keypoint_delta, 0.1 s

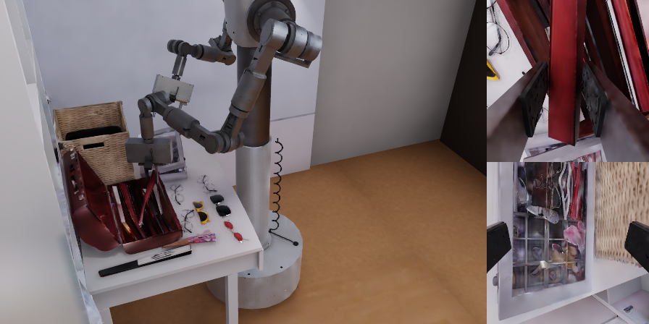R -349 1097 1961, -29 85 -45, -89 -41 -20, 94. L -350 1145 1553, -1 100 -4, -100 -1 2, 27. Base. Camera 1303, 0 56 83, 100 0 0

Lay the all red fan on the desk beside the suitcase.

R500500500 L518480475517500500490498491 B500500500
